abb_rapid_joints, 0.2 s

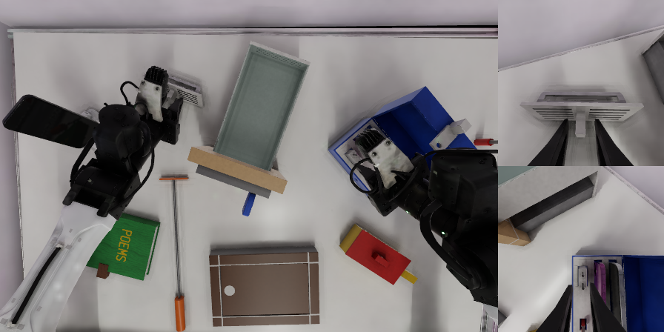R joints 18 126 104 -40 -11 -21, 501 -203 100, 37 32 -87, 66 -75 0, 25. L joints -18 149 118 -11 1 1, 632 190 27, 69 -24 -68, -34 -94 -1, 35. Camera 537 8 599, -8 2 -100, 0 -100 -2
T_ROB_R: MoveAbsJ [17.7,126.3,103.8,-40.0,-11.0,-20.6], vmax, fine, tool0;
T_ROB_R: g_MoveTo 24.8;
T_ROB_L: MoveAbsJ [-17.8,149.3,117.9,-11.3,0.9,1.1], vmax, fine, tool0;
T_ROB_L: g_MoveTo 35.1;

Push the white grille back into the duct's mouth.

T_ROB_R: g_MoveTo 23.8;
T_ROB_L: MoveAbsJ [-17.6,149.4,118.1,-10.3,1.2,0.9], vmax, fine, tool0;
T_ROB_L: g_MoveTo 34.2;
